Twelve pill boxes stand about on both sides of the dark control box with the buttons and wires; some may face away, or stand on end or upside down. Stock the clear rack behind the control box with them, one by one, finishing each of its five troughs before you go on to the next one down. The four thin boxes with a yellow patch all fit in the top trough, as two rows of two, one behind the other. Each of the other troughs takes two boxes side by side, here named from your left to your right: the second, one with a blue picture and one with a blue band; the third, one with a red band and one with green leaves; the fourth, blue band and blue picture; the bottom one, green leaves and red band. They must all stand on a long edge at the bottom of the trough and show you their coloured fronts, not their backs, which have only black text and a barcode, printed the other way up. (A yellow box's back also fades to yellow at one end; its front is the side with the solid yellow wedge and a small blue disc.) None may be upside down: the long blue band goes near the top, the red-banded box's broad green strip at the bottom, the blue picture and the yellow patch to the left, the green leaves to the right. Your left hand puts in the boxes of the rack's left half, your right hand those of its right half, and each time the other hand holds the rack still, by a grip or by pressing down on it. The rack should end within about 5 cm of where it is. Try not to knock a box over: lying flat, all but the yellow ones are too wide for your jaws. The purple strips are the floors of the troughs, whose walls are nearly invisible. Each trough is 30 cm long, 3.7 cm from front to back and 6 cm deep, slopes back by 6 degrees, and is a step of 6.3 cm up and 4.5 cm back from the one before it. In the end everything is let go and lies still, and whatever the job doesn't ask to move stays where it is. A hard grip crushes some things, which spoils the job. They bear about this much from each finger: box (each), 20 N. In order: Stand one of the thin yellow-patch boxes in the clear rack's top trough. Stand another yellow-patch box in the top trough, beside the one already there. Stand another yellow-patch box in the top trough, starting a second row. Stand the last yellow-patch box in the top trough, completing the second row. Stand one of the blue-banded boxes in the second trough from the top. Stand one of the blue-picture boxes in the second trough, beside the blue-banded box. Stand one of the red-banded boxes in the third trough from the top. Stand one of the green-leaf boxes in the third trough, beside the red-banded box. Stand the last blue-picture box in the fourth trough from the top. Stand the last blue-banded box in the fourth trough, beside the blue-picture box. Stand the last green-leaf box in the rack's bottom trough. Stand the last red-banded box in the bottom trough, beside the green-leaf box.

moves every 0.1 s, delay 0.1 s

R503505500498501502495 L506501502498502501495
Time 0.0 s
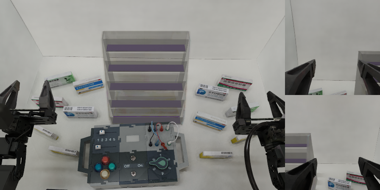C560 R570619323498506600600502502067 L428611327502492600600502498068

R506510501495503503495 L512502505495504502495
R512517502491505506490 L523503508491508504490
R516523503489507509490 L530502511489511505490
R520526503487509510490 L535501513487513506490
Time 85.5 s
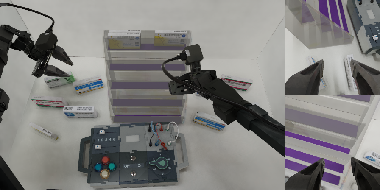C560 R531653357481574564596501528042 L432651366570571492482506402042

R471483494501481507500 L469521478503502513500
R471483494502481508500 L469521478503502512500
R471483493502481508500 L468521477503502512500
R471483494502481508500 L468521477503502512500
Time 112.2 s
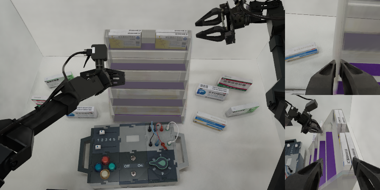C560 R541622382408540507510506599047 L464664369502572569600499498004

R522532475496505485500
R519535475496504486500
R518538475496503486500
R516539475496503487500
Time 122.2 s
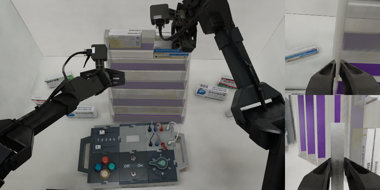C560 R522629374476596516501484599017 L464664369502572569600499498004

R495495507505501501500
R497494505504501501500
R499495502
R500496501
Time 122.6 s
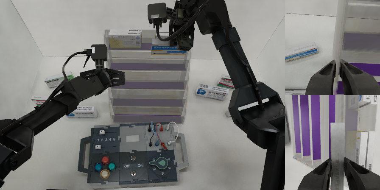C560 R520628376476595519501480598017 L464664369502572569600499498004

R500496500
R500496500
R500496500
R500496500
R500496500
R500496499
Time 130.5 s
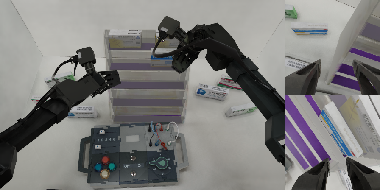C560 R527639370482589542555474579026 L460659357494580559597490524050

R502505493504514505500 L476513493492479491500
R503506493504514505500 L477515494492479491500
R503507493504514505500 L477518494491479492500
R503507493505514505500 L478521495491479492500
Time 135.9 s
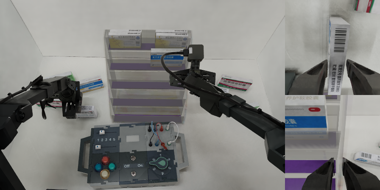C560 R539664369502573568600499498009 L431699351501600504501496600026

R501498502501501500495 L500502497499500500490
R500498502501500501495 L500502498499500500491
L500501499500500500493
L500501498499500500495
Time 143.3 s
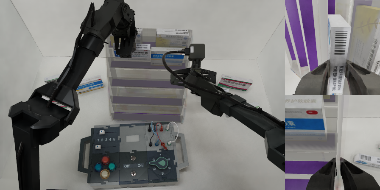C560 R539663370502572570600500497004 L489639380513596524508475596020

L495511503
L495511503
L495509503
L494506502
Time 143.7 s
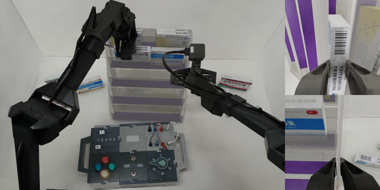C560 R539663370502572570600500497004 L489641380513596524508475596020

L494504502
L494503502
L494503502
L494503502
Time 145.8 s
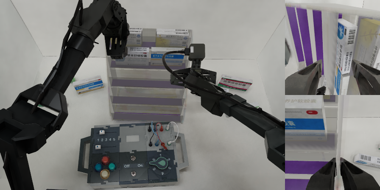C560 R539663370502572570600500497004 L481634374510597522508477597046

L461517491497499505500
L462518490496499505500
L463520491496499505500
L463520492496499505500
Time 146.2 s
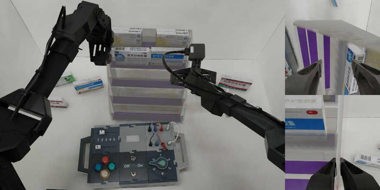C560 R539663370502572570600500497004 L468638370504598519508481598046

L464522494497499505500
L464523495497500505500
L464524495497499505500
L464525495497499505500
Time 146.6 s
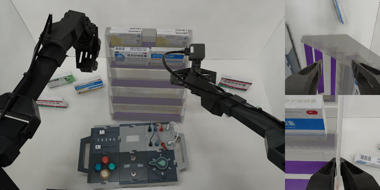C560 R539663370502572570600500497004 L457644368500599516509484598046

L464526496497499505500
L464525497497499504500
L464526496497499504500
L464526497497499505500
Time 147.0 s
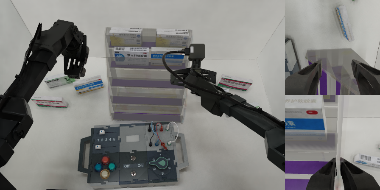C560 R539663370502572570600500497004 L443652366494599513509488599046

L464526496497499505500
L465527496497500505500
L465528496497500504500
L465529496497499504500
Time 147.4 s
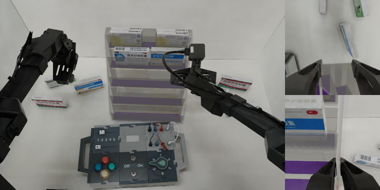C560 R539663370502572570600500497004 L431659365489599511509490599046

L465531495496499505500
L465533495496499505500
L465535495495500505500
L465536495495500505500
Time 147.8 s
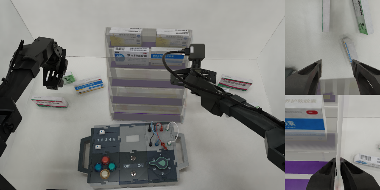C560 R539663370502572570600500497004 L420666364484598510508491599046

L465536493495499504500
L467536494496499504500
L477528495496500503500
L481527496496500503500
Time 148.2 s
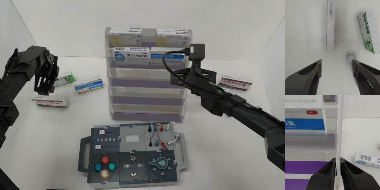C560 R539663370502572570600500497004 L409674363480598508508493599046

L484527496496501503500
L484527495496500502500
L486523496497500502500
L489522496497500502500
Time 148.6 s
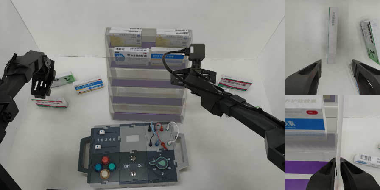C560 R539663370502572570600500497004 L403679363477597507508495600046

L491521496497500502500
L493520496497500501500
L493519497497500501500
L493519497497500501500
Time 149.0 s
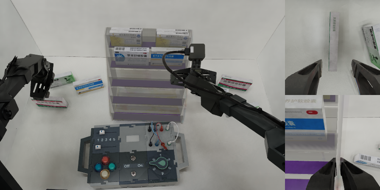C560 R539663370502572570600500497004 L401682363476597507509495599046

L494520496497500501500
L494519496497499501500
L496516496497499501500
L497513496497499500500
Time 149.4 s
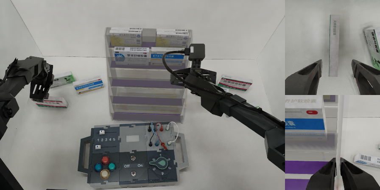C560 R539663370502572570600500497004 L399685363474596507509495599046

L498512496497500500500
L498511496497500500500
L499511496
L499511496
L499509497
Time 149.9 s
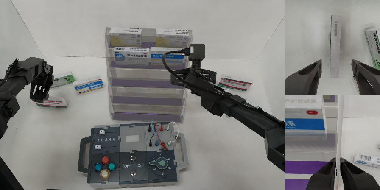C560 R539663370502572570600500497004 L399686362474596506509496600046

L499506498
L500503499
hold
hold
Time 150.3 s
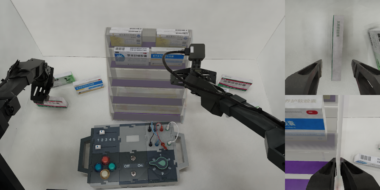C560 R539663370502572570600500497004 L399688362474597504509498600046

hold
L498505501501499500495
L496511502501499499495
L494517502501499499490
L493520502501499499493
L495520502501499500492
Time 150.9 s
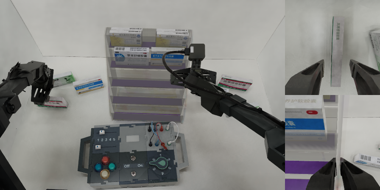C560 R539663370502572570600500497004 L398691362475597505509497600040

L495518502500499500495
L497513501
L497510501
L498504502
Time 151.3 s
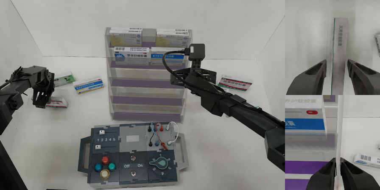C560 R539663370502572570600500497004 L396698362475597504508498600032

L499501502
L499499502501500500495
L500499502501500500495
L500499502501500500490
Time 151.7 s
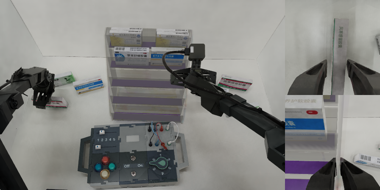C560 R539663370502572570600500497004 L396699362475597504508497600030

L500499501500500500490
L500499501500500500490
L500500500500500500490
L500500501500500500492
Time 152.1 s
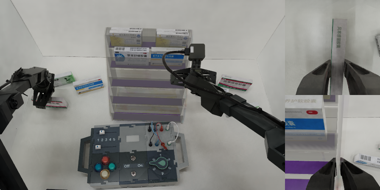C560 R539663370502572570600500497004 L396699363475597505508497600017

L500499501501500500494
L500499501501500500495
L500499501500500500495
L500489500500500500505
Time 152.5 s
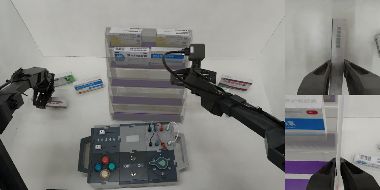C560 R539663370502572570600500497004 L396699363475597505508497600016

L500479500
L508462501
L516448502501500501500
L530446502500501501500
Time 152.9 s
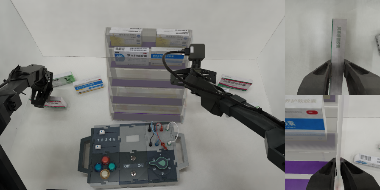C560 R539663370502572570600500497004 L396694361475597502506499600016

L542449502
L546457501500503500500
L543461500
L539465499
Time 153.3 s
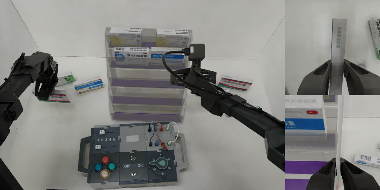C560 R539663370502572570600500497004 L408680360474597500507502600016

L537467499501501500500
L538468499
L537469499
L537469499501502500500
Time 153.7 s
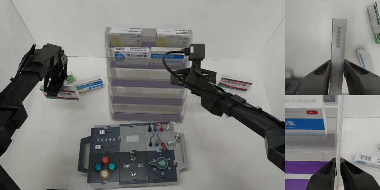C560 R539663370502572570600500497004 L419671358474597499507503600016

L538470499
L538470498
L539470498
L539470499
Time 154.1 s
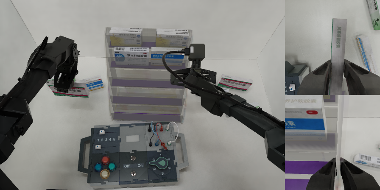C560 R539663370502572570600500497004 L431663357473596498508504600016

L538471499
L539473499
L540474500503501500500
L541476502504501500500
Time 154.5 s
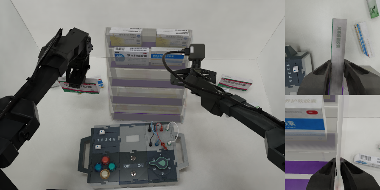C560 R539663370502572570600500497004 L442655357473596499507503600016

L542479503504501500500
L542482504503501500500
L541484505503501500500
L541486507504501500500
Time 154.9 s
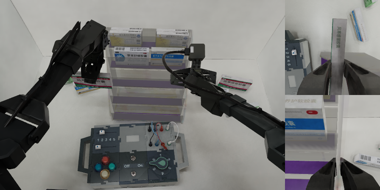C560 R539663370502572570600500497004 L456648357474596503507499600016

L542487508505501500500
L542489510506501500500
L541491511506501500500
L529494508505501500500
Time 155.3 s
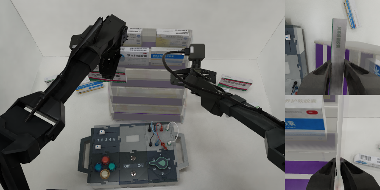C560 R539663370502572570600500497004 L469644360474596509506493600016

L526495508505501500500
L523497509505500500500
L524496509505500500500
L521497505504501500500
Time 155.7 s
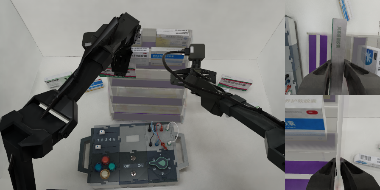C560 R539663370502572570600500497004 L476644364474596514505487599016

L518498504504501500500
L515498505505501500500
L513498505505501500500
L514499504504502500500
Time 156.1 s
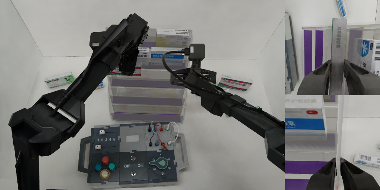C560 R539663370502572570600500497004 L480644365473595517505484599016

L513499504504502500500
L513498504504501499500
L513498504504501499500
L511497503503502500500
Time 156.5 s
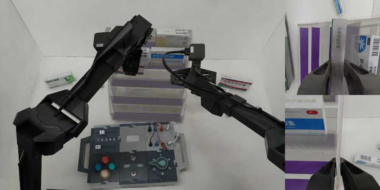C560 R539663370502572570600500497004 L483644367474594520504480598016

L508497500
L506497499
L506497499
L505497499
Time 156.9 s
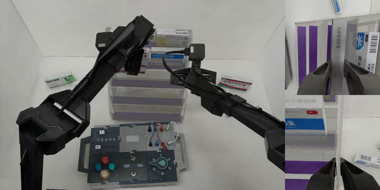C560 R539663370502572570600500497004 L484644368474594522505479598016

L505497499
L505498499
L503498499
L502498499
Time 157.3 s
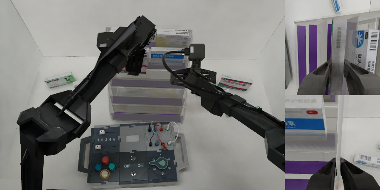C560 R539663370502572570600500497004 L485644368474594523506478597016

hold
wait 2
L500505500501500499500
L501510501502500498500
L501517500503500497500
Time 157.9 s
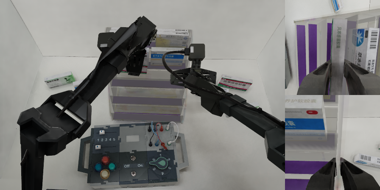C560 R539663370502572570600500497004 L486645368474594523506477597016

L500518499504500496500
L500517499503499496500
L500514500502499497500
L499509500
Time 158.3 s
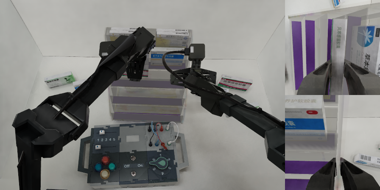C560 R539663370502572570600500497004 L487652368478594527506474596016

L498508500
L497508500
L497509500
L497509500
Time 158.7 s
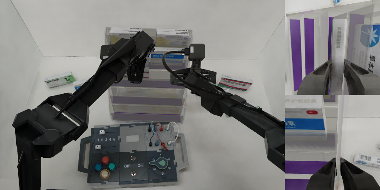C560 R539663370502572570600500497004 L487655369479594528505473596016

L497510500
L496511500
L497512500
L497510500
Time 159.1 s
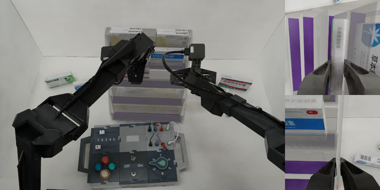C560 R539663370502572570600500497004 L488656369479594528505472596016

L496508499
L496508499
L496507499
L496507499
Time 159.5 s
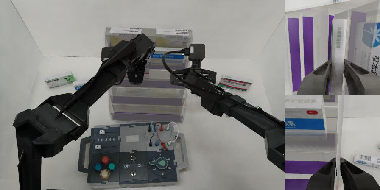C560 R539663370502572570600500497004 L488657369479594528505472596016

L496505499
L496503500
L497502501
L498501501
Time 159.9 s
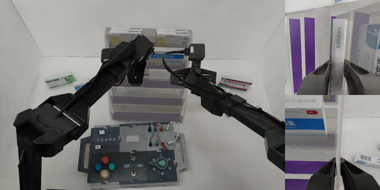C560 R539663370502572570600500497004 L487659369479594527505473596016

hold
hold
hold
hold
L500499500501500500514
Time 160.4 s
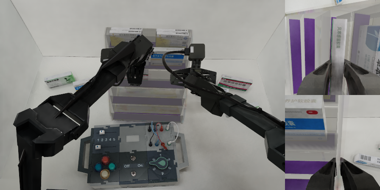C560 R539663370502572570600500497004 L487659369478594527505473596016

L500499500501500500509
L500499499500501500505
hold
L501491496
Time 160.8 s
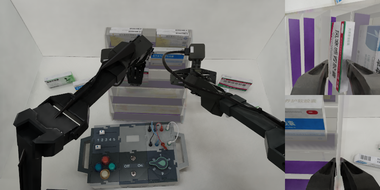C560 R539663370502572570600500497004 L487659369479594527505473596026

L502482492
R500499499500500500514 L503472489
R500496499500500500514 L504464487501502500500
R499495500500500500510 L505471490501509501500
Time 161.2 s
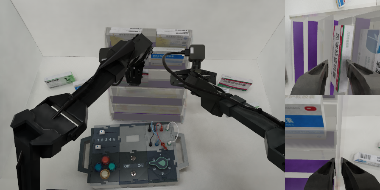C560 R540664369503573569600499497011 L485656367477594525504475597026

R498492502 L505481492500514502500
R497484496 L501490494500517503500
R497476489 L498496494499518504500
R497469483502501502532 L496497495499519504500
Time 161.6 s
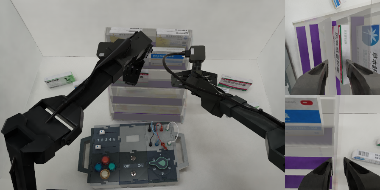C560 R540664367504574567600498496016 L485652364478594527520477595026

R496467481502502503532 L495498495499518504500
R504476483500508505520 L493500495499518504500
R511485486497514506500 L491501495499518504500
R522494489495518507500 L490501496500518504500
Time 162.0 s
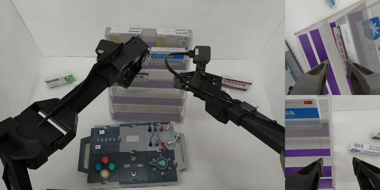C560 R542658360507576565599500490047 L484653362479593529542482589026

R528499491495520507500 L488502497500518504500
R535503495496521507500 L488502497500518504500
R538506496496521507500 L487503497500518503500
R538508498496520506500 L487503497501517503500
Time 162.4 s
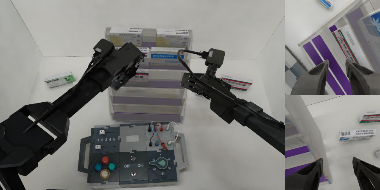C560 R551661356515582556594505467047 L480656361481593532562486577026

R537510499496520506500 L487504496501517503500
R537513500496520506500 L488504496501518504500
R537515500496519506500 L488504496501518504500
R537515500496519505500 L488505496502518503500
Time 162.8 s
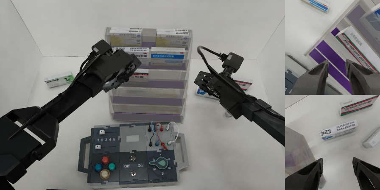C560 R564666354522586546584507446047 L476659359484592535578490562026

R537515501496519505500 L488505496502518503500
R536514502497519505500 L488506496502518503500
R536513503497520505500 L488506496502518503500
R536512505498520505500 L488507496502517503500
